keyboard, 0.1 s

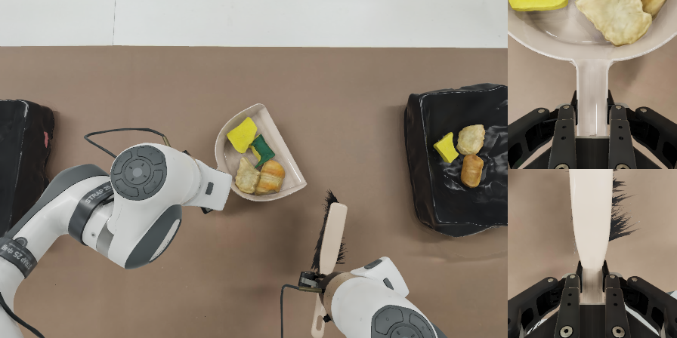R 171 707 -149, 0 100 -1, 97 0 -26, 24. L -86 742 56, 12 99 3, 47 -3 -88, 30. Camera 856, 3 99 12, 100 -3 0

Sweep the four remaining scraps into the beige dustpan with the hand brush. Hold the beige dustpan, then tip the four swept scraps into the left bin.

R> x23 L> a6 r3 w2 q4 x30
